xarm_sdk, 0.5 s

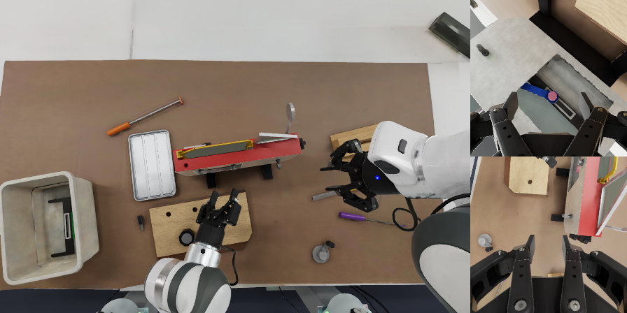R 475 -202 350, -3 34 -94, 97 25 6, 39. L 446 27 150, 87 -29 -39, -8 70 -71, 80. Camera 451 16 885, 13 -3 -99, -1 -100 3
right.set_servo_cartesian([474.7, -202.0, 350.2, 176.5, -19.7, 105.8])
right.set_gripper_position(377)
left.set_servo_cartesian([446.3, 26.8, 149.8, -119.2, 36.1, -126.8])
left.set_gripper_position(767)

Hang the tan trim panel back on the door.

right.set_servo_cartesian([439.4, -346.1, 334.5, 174.7, -1.5, 112.7])
right.set_gripper_position(382)
left.set_servo_cartesian([448.7, 25.4, 149.3, -119.4, 36.1, -127.0])
left.set_gripper_position(774)
